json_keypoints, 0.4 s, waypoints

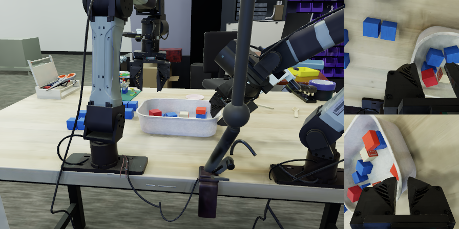R 193 -28 58, 62 32 -72, -40 -66 -64, 17. L 313 195 118, -3 4 -100, 15 -99 -5, 46. Camera -547 22 349, 93 10 -36, 11 -99 0
{"right": {"points": [119.1, -66.2, 144.0, 200.6, -15.6, 69.6, 186.0, -39.6, 46.2]}, "left": {"points": [316.0, 189.4, 237.5, 317.5, 162.0, 116.1, 307.7, 227.2, 119.2]}}

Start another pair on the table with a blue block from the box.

{"right": {"points": [119.0, -66.3, 143.8, 200.2, -15.8, 69.2, 185.9, -39.4, 46.3]}, "left": {"points": [302.1, 155.3, 244.5, 295.9, 126.8, 123.6, 319.7, 187.6, 125.7]}}
